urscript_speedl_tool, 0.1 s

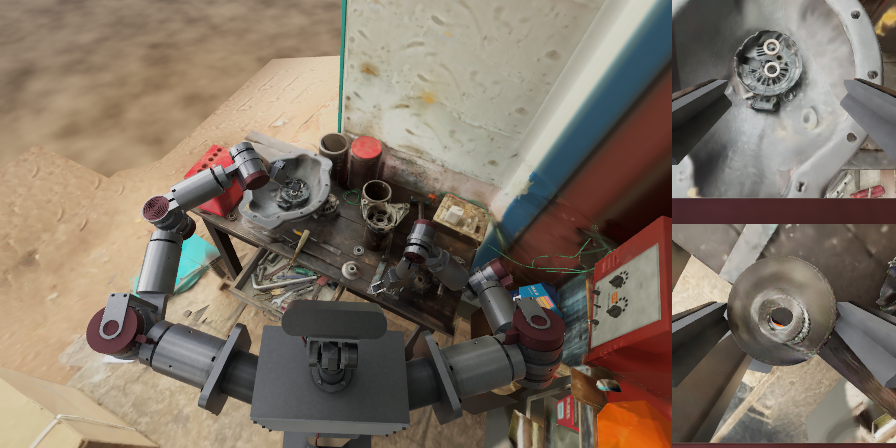R 214 1156 493, -5 99 12, 98 2 21, 77. L -150 956 809, 22 87 43, 89 0 -46, 82. Camera 1208, 2 83 56, 100 -2 0

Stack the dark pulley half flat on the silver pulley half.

speedl(in_tool([0.151, -0.130, 0.026, 0.09, -0.01, -0.51]), a=5) # right
rq_move(144) # right
speedl(in_tool([0.000, 0.000, 0.000, 0.00, 0.00, 0.00]), a=5) # left
rq_move(1) # left
